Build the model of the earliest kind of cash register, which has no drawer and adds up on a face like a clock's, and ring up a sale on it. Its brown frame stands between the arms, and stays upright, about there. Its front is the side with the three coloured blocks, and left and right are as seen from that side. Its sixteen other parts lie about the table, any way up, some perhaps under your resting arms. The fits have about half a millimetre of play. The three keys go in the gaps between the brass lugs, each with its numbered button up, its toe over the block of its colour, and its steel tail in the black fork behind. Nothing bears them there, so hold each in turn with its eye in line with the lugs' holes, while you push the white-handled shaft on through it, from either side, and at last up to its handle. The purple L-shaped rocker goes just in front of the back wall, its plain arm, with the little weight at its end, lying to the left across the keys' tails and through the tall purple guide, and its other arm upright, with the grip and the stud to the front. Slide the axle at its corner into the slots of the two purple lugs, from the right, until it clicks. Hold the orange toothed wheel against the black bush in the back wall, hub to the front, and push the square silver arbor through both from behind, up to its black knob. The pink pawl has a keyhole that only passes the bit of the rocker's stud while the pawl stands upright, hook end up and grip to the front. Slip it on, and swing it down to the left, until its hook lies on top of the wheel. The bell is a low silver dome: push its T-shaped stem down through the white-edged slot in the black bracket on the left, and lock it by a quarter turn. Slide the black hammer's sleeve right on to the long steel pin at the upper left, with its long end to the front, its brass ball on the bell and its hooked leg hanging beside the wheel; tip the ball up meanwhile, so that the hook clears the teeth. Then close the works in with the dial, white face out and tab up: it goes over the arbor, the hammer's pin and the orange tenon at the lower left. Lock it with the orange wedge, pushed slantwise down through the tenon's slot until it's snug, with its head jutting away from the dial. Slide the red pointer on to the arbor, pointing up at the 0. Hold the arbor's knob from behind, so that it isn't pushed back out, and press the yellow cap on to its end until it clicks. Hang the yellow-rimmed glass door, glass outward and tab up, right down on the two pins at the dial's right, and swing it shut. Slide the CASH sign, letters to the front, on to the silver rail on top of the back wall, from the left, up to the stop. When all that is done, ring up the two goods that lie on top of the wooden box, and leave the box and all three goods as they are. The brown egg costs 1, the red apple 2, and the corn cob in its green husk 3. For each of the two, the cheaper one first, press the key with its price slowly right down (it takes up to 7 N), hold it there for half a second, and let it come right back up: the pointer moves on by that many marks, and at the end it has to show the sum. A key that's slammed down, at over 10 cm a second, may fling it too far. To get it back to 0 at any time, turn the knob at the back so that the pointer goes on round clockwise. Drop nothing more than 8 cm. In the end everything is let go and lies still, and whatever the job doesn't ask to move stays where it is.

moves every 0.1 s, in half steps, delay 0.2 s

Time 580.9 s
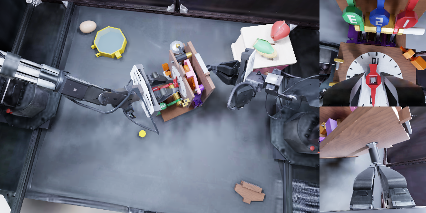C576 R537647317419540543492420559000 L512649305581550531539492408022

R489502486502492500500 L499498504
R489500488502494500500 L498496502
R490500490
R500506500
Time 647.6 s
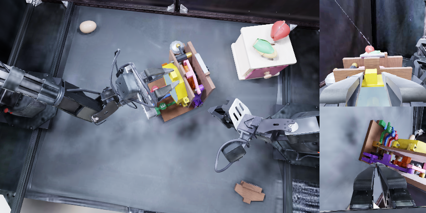C576 R537653284437570534444429543000 L512629304591501541459493591028

R539502465483520508538 L488498492500500500507
R551504452479528509518 L476500485
R547508453482534512506 L466502477
R535510454486536513500 L467500470500504502500
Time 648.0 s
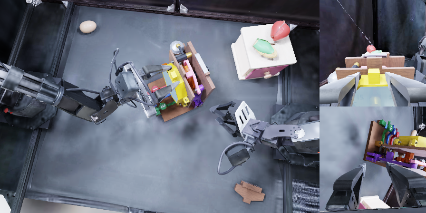C576 R541653280438570535452431554045 L511630305591501542458494590039

R526512460493536514500 L469506470498504509500
R521512463495536513500 L469512472495504513500
R514510462497536513500 L472524473488504521500
R510506461495538515500 L473534477486502528500
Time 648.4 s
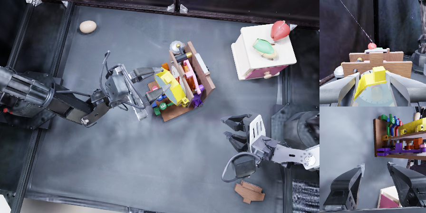C576 R547655272440569542473434570048 L505630303591504542458493591039

R510504459493538516500 L471548480481502537500
R510504459493538516500 L470556484480500541500
R509504457493538516500 L471566488479500543460
R511506457493540516500 L478548476476502538460
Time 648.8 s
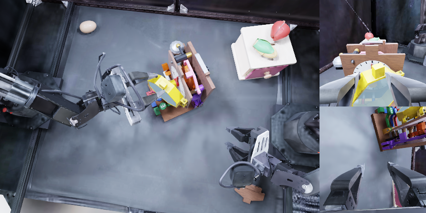C576 R549657265446566553497436577048 L501633300589521540460494591041

R511506457494540518500 L482554463474504538473
R511504459494538518500 L481566451470506541485
R513504458493538516500 L479574449468506542487
R513504456493538516500 L472586449467506546487
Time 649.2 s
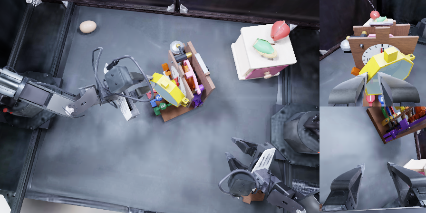C576 R551659258454563562523441577048 L497637303581542541458493590014

R511504457493540516500 L475586452471504535487
R511506459493540516500 L477584458476500524490
R513506458493540516500 L481582461483500518490
R515504456494538518500 L482582463487500517490
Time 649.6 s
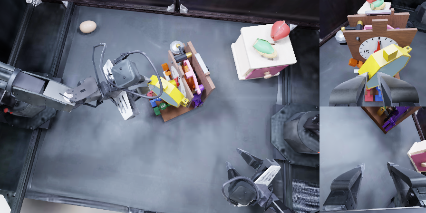C576 R553661251464563569547448571048 L495638301575556535461496592013

R515502454492538518500 L482582463487500517490
R513502456491538516500 L482582465490502519490
R513504458491540516500 L482582465489502517490
R513504456493540516500 L482582465489502517490
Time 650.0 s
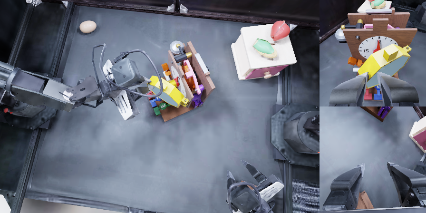C576 R556663243475563573569458559048 L495638301574557534460497592012

R515502456493538516500 L484582465489502517490
R513502454491538516500 L484582465489502517490
R513502454491538516500 L484580465489502517490
R515502456491538516500 L484582465489502517490
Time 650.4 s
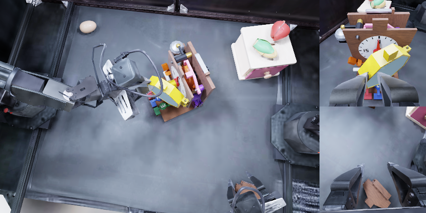C576 R558665236488565575585469541048 L495638300574558534460497592012

R515502456491538516500 L482584465491502516490
R515502456491538516500 L484582463491502516490
R513502456491538516500 L484582465491502516490
R515500454493538514500 L484580465491502516490
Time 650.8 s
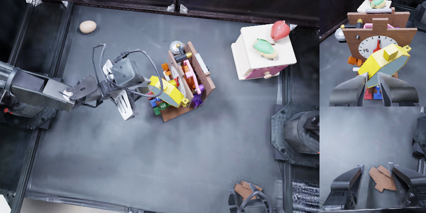C576 R561667228499569573596480520048 L495638300574558534460498592012

R515500454491538514500 L484580465492502518490
R515500454491538516500 L484580463492504518490
R508498472494524510500 L482582463492504518490
R509496476495522507500 L484582463492504518490
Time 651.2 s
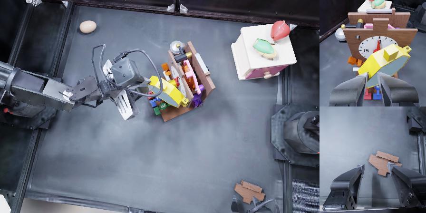C576 R563669221509573568599491496048 L495638300575557534460498592012

R509496474494522510500 L484580465492502518490
R508494472494522510500 L484580463492504518490
R506494480495514505500 L484580463492504518490
R504494483497512505500 L484580465492504518490
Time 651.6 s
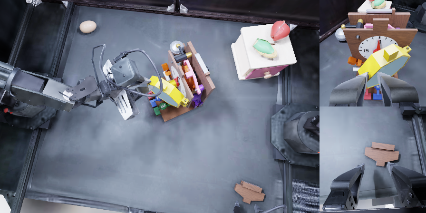C576 R565670216515576564598497481048 L495638300575557534460498592012

R505494485497512505500 L484580465492502518490
R505494485497512505500 L484580463492504518490
R504492483495512505500 L484580463492504518490
R502494483495512505500 L484580465492502518490
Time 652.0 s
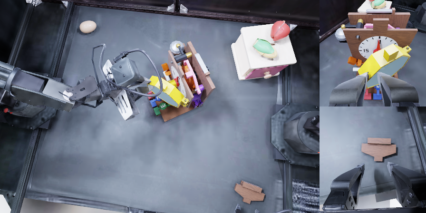C576 R565671214518577561596499473048 L495638300575557534460498592012

R505494485495512505500 L484580463492504518490
R504492489497508505500 L484580465492502518490
R501490494 L484582465492502518490
R501490496 L484580463492504518490
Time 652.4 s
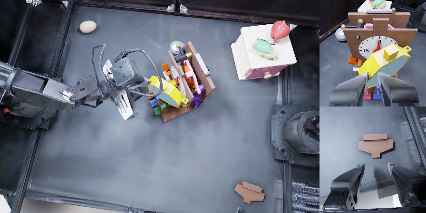C576 R566671211520579558594502465048 L495638300575557534460498592012

R499490496 L484582465492502518490
R499488496 L484580465492502518490
R502490498 L484580465492504518490
R500492498 L484580465492502518490
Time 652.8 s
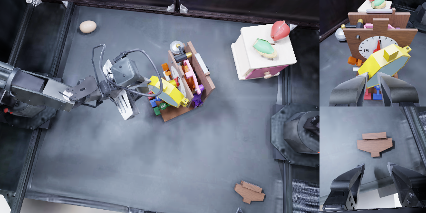C576 R566671211520579558593502464048 L495638300575557534460498592012

R500492498 L484582463492504518490
R500494500 L484582465492504518490
R500494498 L484582463492504518490
L484580465492504518490
